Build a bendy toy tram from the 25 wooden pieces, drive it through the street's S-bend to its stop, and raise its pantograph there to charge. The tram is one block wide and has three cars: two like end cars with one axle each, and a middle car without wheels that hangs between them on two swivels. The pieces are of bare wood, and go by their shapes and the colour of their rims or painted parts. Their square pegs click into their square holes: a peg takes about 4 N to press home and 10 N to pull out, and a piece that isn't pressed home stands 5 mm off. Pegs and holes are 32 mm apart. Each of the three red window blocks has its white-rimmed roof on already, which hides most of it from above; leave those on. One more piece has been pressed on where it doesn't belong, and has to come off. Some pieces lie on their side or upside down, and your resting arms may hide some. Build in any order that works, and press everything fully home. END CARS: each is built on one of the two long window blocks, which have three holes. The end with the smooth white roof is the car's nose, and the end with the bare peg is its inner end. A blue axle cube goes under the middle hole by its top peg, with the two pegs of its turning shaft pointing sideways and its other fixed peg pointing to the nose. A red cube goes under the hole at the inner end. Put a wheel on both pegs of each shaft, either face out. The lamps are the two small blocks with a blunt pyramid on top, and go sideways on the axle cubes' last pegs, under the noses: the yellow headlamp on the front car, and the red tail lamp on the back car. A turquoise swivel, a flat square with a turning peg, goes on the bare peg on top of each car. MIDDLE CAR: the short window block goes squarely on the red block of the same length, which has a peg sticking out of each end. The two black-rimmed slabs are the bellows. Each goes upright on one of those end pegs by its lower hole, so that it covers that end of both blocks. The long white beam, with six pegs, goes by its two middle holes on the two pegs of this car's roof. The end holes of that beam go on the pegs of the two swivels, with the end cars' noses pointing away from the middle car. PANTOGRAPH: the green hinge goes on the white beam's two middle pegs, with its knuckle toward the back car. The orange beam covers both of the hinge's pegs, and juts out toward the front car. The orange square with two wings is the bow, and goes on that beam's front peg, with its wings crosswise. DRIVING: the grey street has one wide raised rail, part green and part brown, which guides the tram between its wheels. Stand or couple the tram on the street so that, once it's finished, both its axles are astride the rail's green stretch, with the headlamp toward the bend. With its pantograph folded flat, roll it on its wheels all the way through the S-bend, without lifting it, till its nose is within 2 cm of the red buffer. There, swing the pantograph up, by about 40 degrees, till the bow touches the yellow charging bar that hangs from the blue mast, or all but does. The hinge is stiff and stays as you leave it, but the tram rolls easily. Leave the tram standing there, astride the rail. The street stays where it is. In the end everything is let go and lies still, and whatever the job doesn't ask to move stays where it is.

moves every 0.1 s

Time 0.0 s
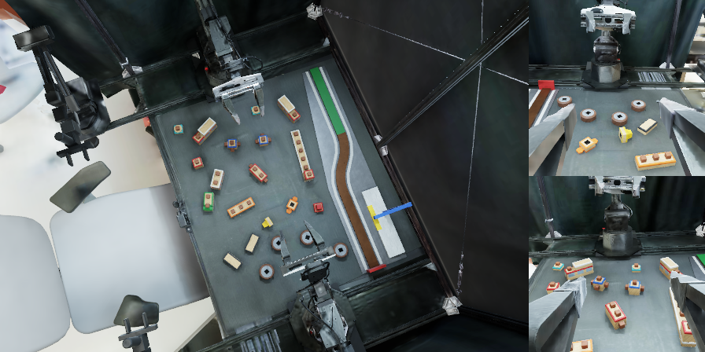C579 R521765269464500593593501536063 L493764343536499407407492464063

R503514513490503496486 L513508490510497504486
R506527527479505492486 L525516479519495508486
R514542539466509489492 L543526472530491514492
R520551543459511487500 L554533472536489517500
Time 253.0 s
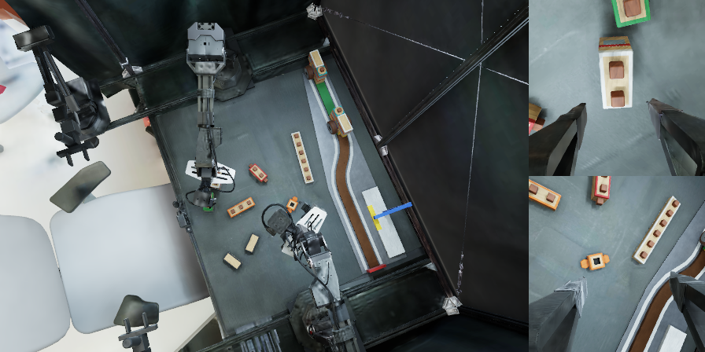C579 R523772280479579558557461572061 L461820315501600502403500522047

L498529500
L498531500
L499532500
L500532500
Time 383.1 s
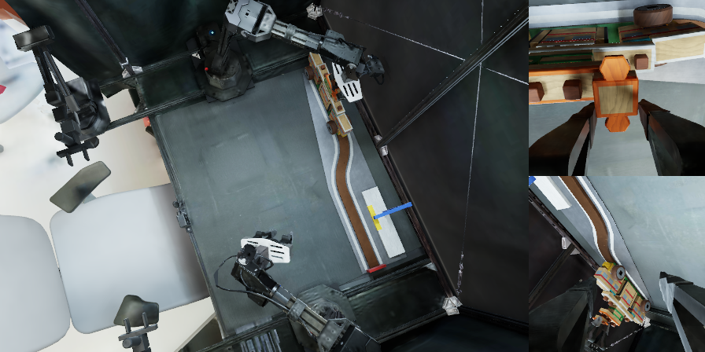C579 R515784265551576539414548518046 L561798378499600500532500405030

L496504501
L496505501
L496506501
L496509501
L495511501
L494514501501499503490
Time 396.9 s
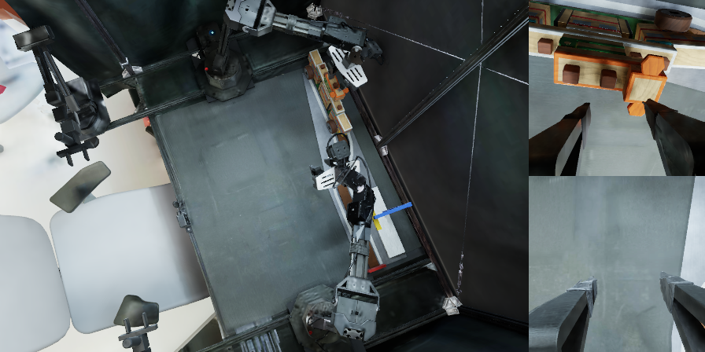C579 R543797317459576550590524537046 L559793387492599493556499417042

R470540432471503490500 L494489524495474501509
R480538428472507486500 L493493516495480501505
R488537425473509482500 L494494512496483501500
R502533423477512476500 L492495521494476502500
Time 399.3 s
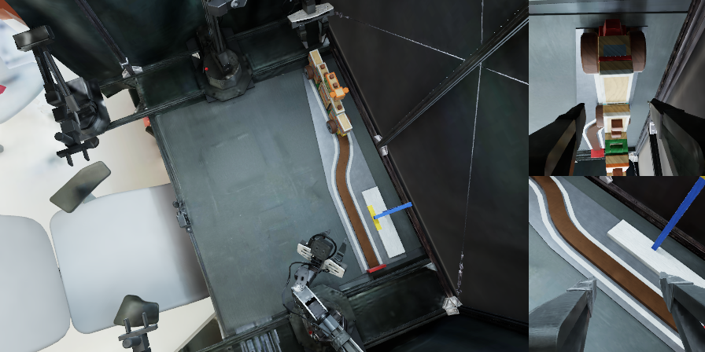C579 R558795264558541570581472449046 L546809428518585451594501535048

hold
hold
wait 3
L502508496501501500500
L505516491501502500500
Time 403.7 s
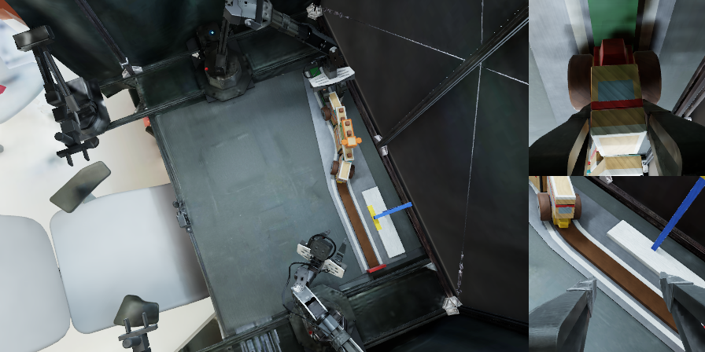C579 R558795264558541570581471450046 L565825378517586452594500533031

L514500467
L514500466
L513500465
L513501466
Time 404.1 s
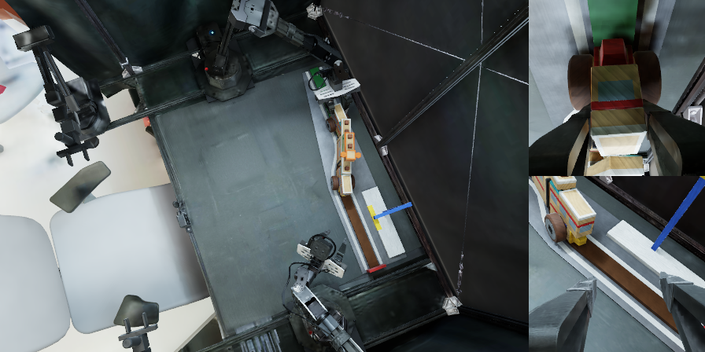C579 R558795264558541570581471450046 L569825367517586452594500533031

L513500467
L512501471500507500490
L511501473500512500490
L510500474500516500490
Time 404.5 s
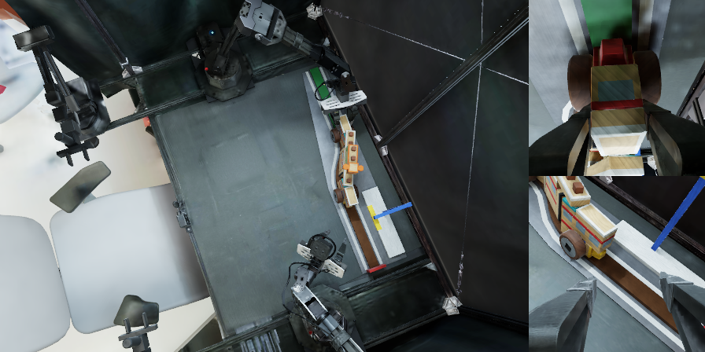C579 R558795264558541570581471450046 L573825357513586450597501525031

L509500473500519500490
L507500472500520500490
L505500472500519500490
L503500472500519500490
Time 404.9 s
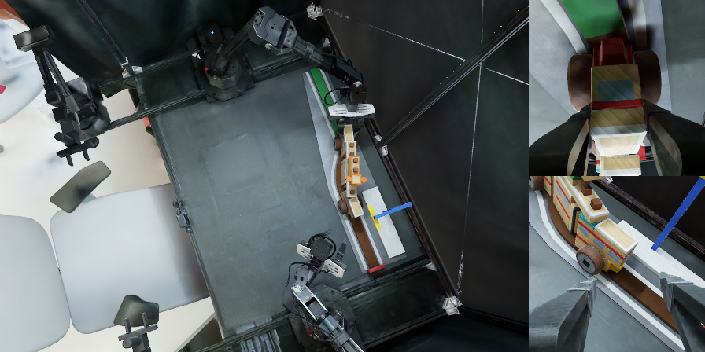C579 R558795264558541570581471450046 L575825348501586449600501503031

L502500471500519500490
L500500471500519500490
L499500473500518499490
L497500474500518500490
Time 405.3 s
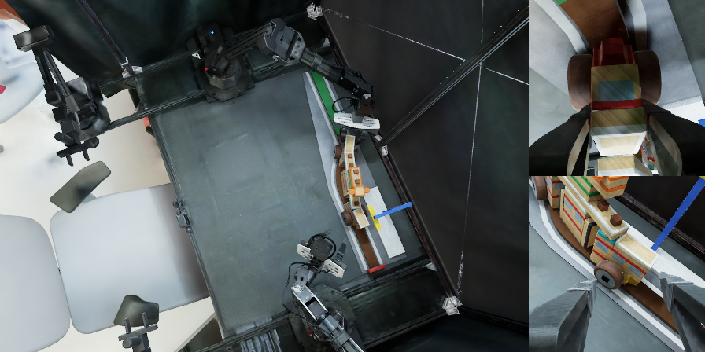C579 R558795264558541570581471450046 L575825338490586449598501481031

L496500475500518500490
L495500477500511500490
L494500480500503500490
L495500482500496499490
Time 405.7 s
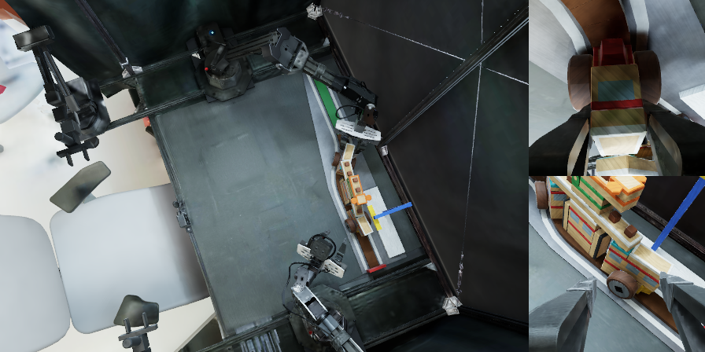C579 R558795264558541570581471450046 L573825331484585451596501471031

L494501481501492500490
L494500482501489500490
L495500485500488500490
L497499486500488499490
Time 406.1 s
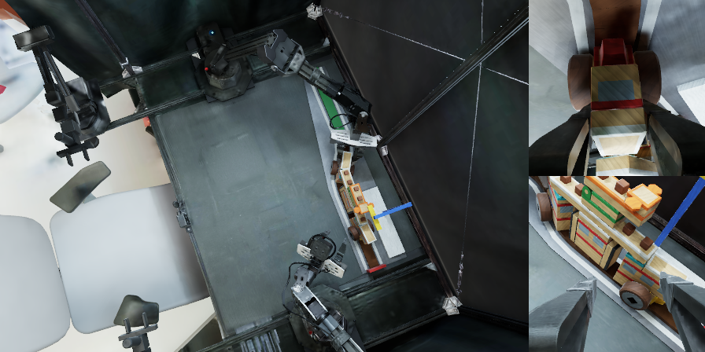C579 R558795264558541570581471450046 L571825324490585449598501482031

L498500487501488500490
L498500486501488500490
L498500487500488500490
L499500483500485500490
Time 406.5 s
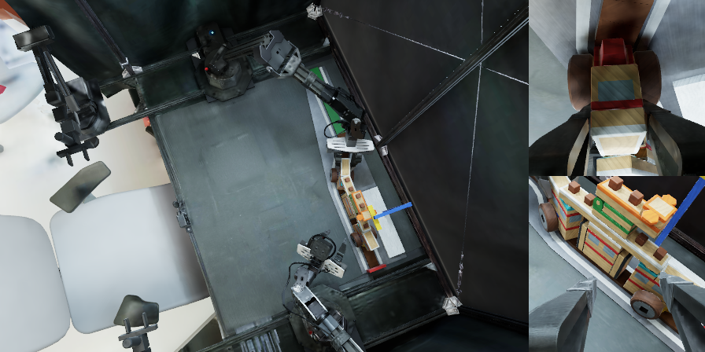C579 R558795264558541570581471450046 L571825318498585448600501497031

L500500481500484500490
L500500485501488499490
L501500488501490499490
L501500490501490500490
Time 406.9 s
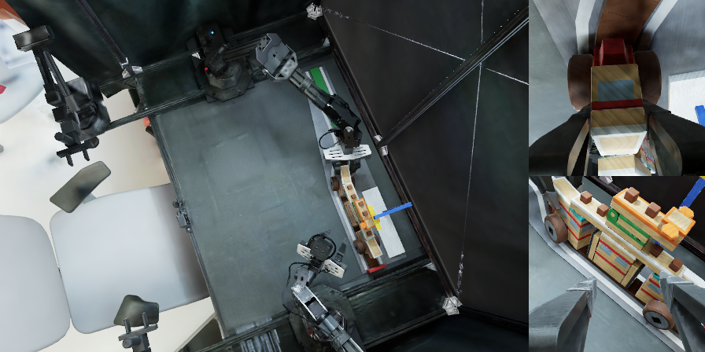C579 R558795264558541570581471450046 L571825312506586449599501513031

L501500489501491499490
L501500492501493500490
L501501495500496500490
L501500494500496500490
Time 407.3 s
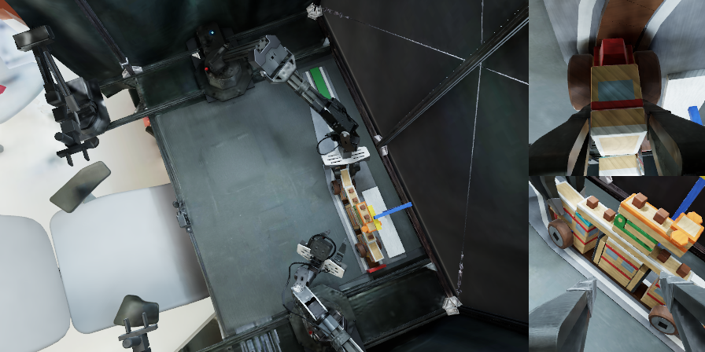C579 R558795264558541570581471450046 L571825310510586450598501521031

L502501493500495500490
L501501490500494500490
L502501491500495500490
L501501493500497500490
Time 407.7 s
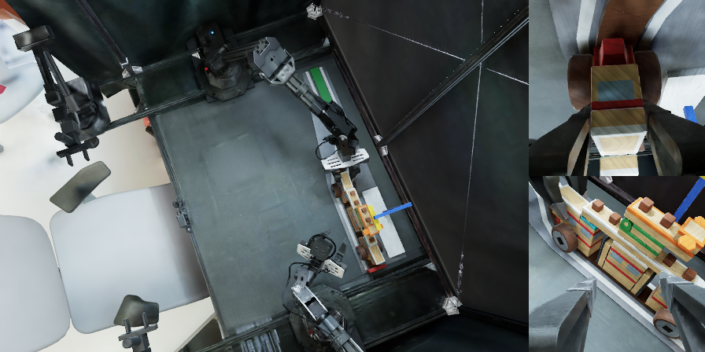C579 R558795264558541570581471450046 L572825307513586450596501527031

L500501496
L501500498
L501500498
L500501498
L500501498
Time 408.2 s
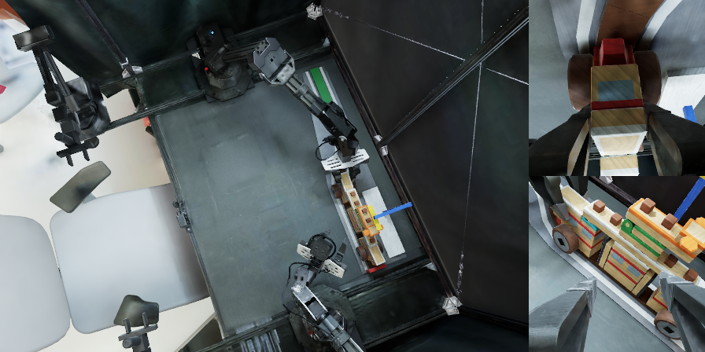C579 R558795264558541570581471450046 L572825307514586450596501528031

hold
hold
hold
hold
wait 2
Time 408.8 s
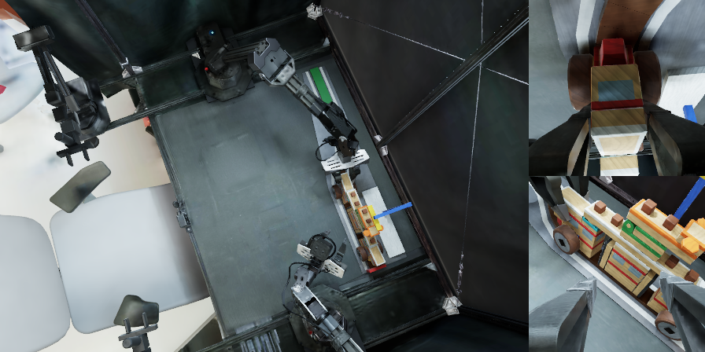C579 R558795264558541570581471450046 L572825307514586450596501528031

R513509491498505502460
R525518483496508503460
R534523475495512504467
R537525472495514504487
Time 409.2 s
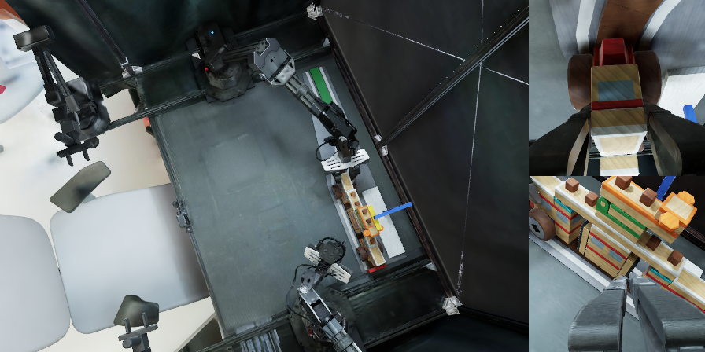C579 R566800258563546563577471443000 L572825307514586450596501528031

R531520479497512504500
R524514488499509503500
R516504503503505502500
R511497514505503501500
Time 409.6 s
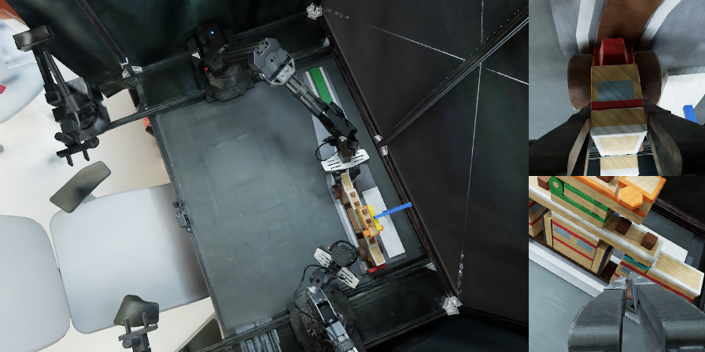C579 R573804255567548557572474436000 L572825307514586450596500528031

R506497512503501500500
R502497508
R499496505
R500496504
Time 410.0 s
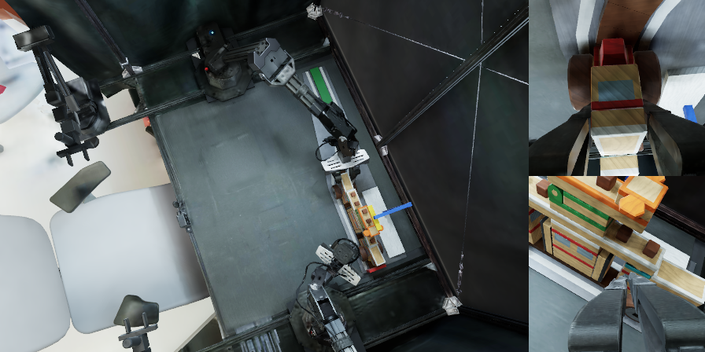C579 R574805256567547557572474436000 L572825307514586450596500528031

R500496504
R500496504
R500497502
hold
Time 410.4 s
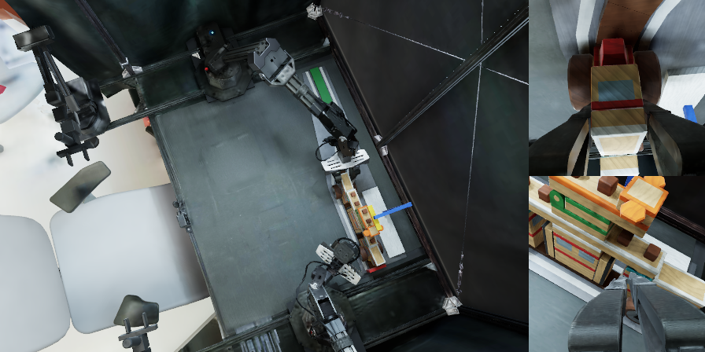C579 R574804257567547557572475435000 L572825307514586450596500528031

hold
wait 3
R507499504501502501500
R513498507502502501500
R515501509
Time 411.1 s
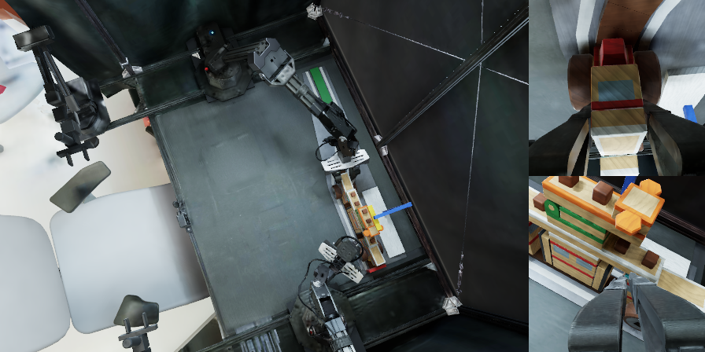C579 R577804258568547557571477434000 L572825307514586450596500528031

R513505510
R511507511
R511508511
R510507510
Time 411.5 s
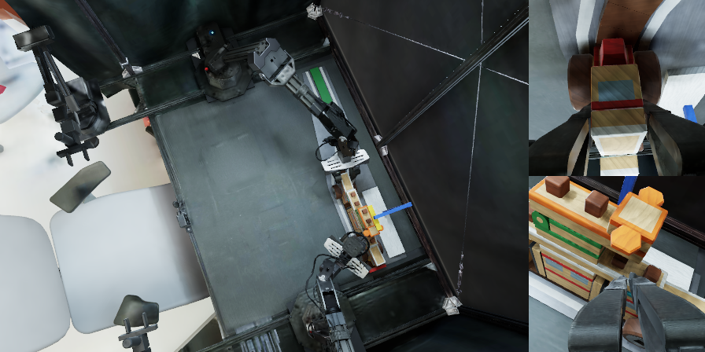C579 R581806262568547556571477433000 L572825307514586450596500528031

R509506509
R505504507
R503502504
R501494502
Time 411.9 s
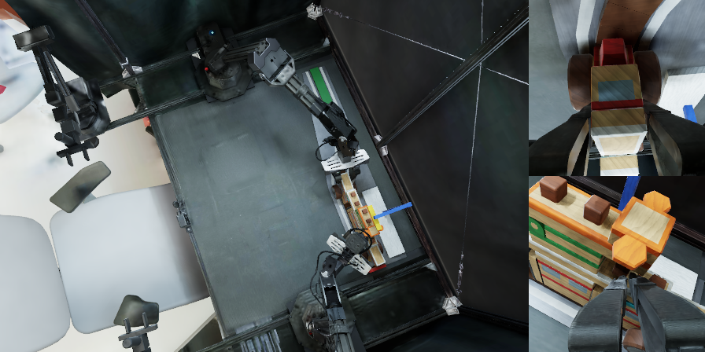C579 R583807264568547556571477434000 L572825307514586450596500528031

R501487501
R500484500
R500484500
R499484501
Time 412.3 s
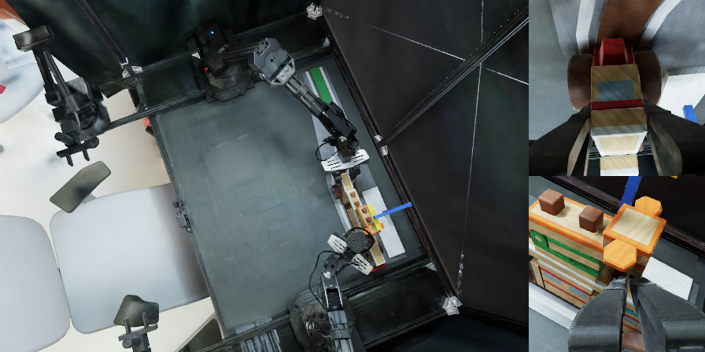C579 R583803264568547557572477434000 L572825307514586450596500528031

R499483502
R499483503
R498484504
R497486505
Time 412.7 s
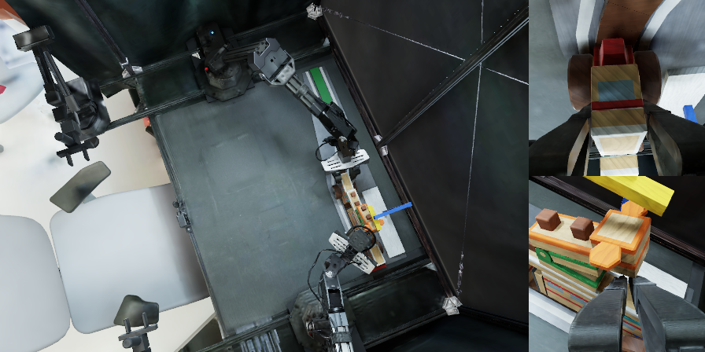C579 R584798265568547556571477433000 L572825307514586450596500528031

R497485506
R496486507
R495486507
R495487508
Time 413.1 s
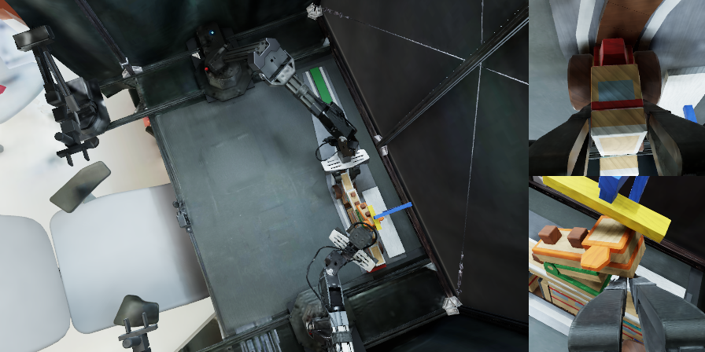C579 R583794267568547556570477433000 L572825307514586450596500528031

R495487508
R496489507
R495491507
R496494504
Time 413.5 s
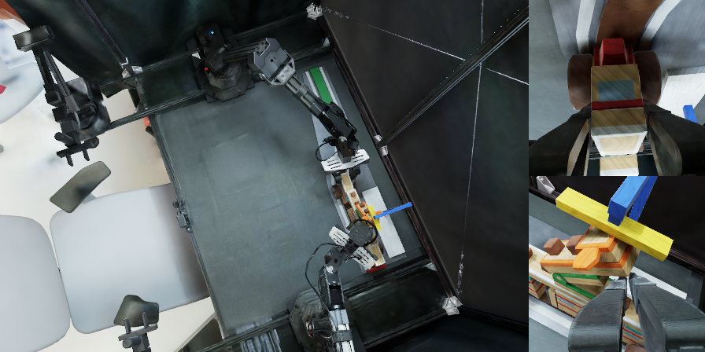C579 R582791269568547556570477433000 L572825307514586450596500528031

R496496503
R497498502
R497497502
R497497502
R497497502
R498498502
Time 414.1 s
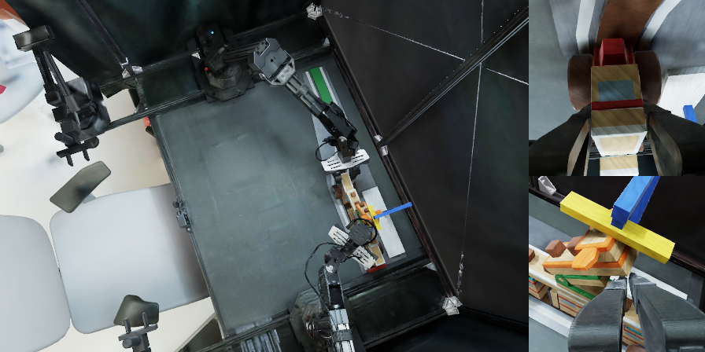C579 R582791269568547556570477433000 L572825307514586450596500528031

R498499501
R499499501
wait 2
R496500495 L500500500500500500517
R494500489 L500501500500500500517
R490497485 L498491505500500500515
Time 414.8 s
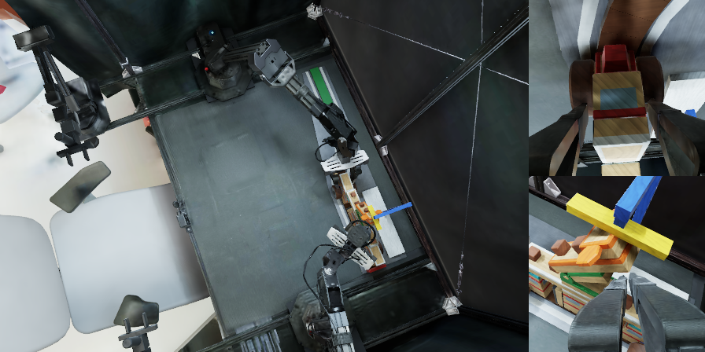C579 R580789268567546558571479433000 L571827307513586451596501527046

R488498483 L497478510
R491501484 L494461520
R494502487498502500500 L494444527499500498500
R493504484497504504540 L492440530499501496500
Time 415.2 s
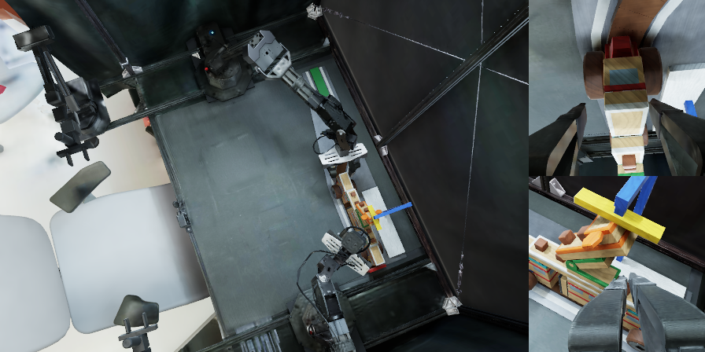C579 R576787264567546558571479433005 L568818312512587452597501526047

R489504480497505507540 L487444529500503495500
R484508479497506515540 L487455525501503495516
R482510480498508521532 L488465522501503495516
R481511482498509523519 L494477516500502496509
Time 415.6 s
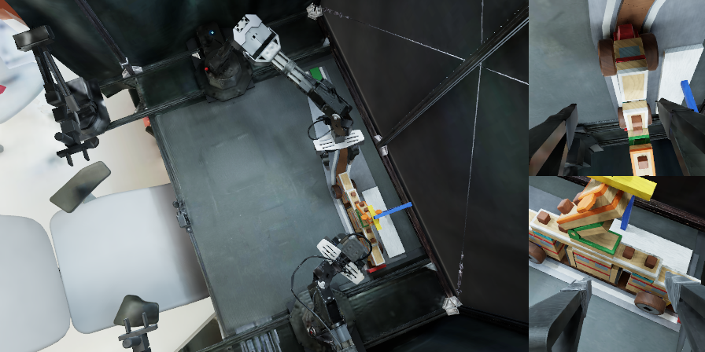C579 R570789258561559552569491428057 L562806319513588454598497522061

R480511484498508522508 L499485510
R487508490498505514500 L502490506
R495505495499503507500 L504490506
R499503498 L505490506
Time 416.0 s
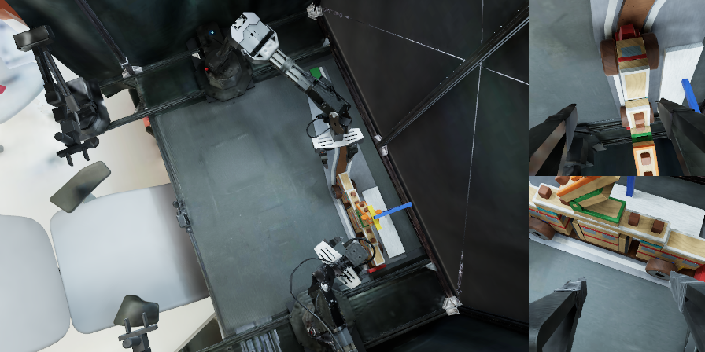C579 R566791255554569548566501425062 L562805320513588454598496521062

R501502499 L505490506
L503492505
L502496502
L500497500
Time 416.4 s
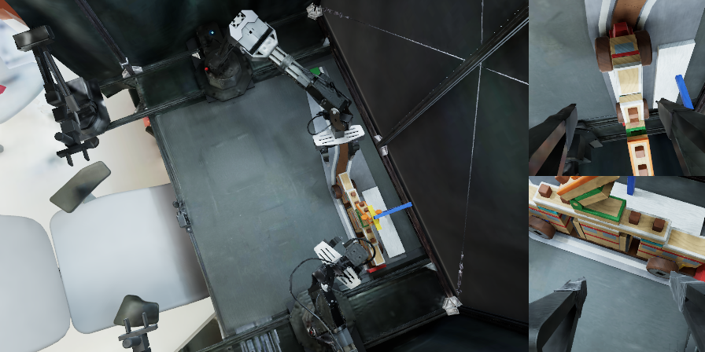C579 R566791254554569548566501425062 L563803321515587453598495522062

hold
hold
hold
hold
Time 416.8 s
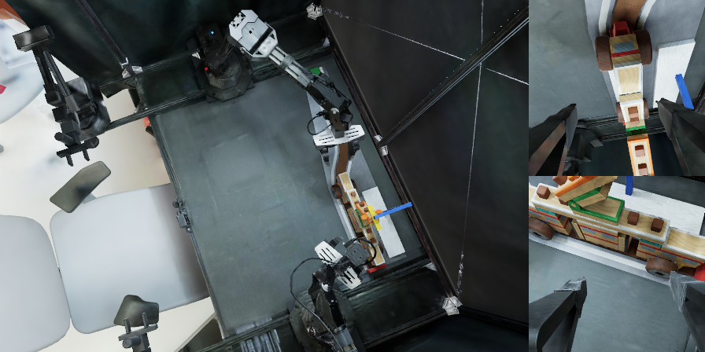C579 R566791254554569548565501424062 L563802321515587453598495522062

hold
hold
hold
hold
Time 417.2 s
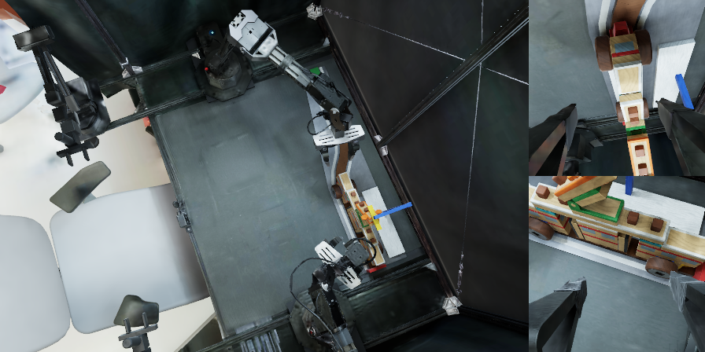C579 R566791254554569548565501424062 L563802321515587453598495522062

hold
hold
hold
hold
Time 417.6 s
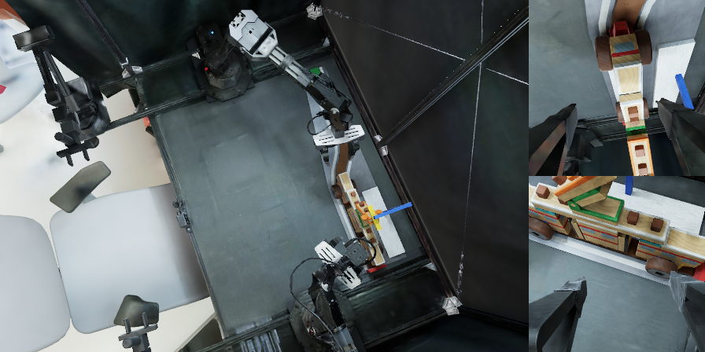C579 R566791254554569548565501424062 L563802321515587453598495522062

hold
hold
hold
hold
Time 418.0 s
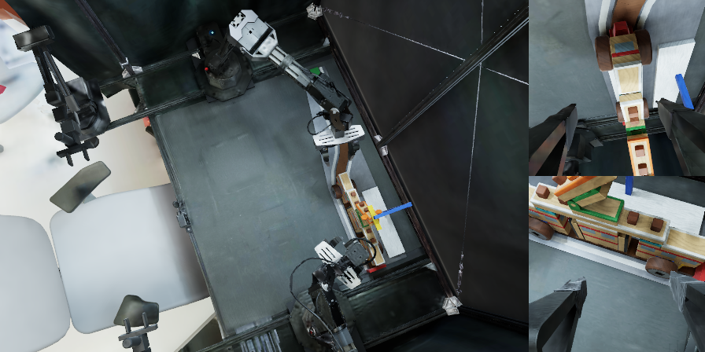C579 R566791254554569548565501424062 L563802321515587453598495522062

done
